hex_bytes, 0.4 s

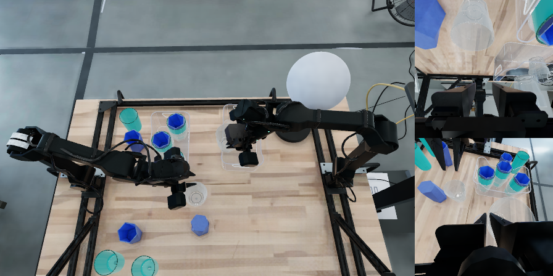R 68 810 360, -59 81 -3, -16 -8 98, 6. L -54 834 251, 74 66 12, -15 -1 99, 26. Camera 1018, -1 90 43, 100 1 0

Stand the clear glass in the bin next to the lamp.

6FD9937C26F97D995CFFF9476A685A8E37FC976AD0
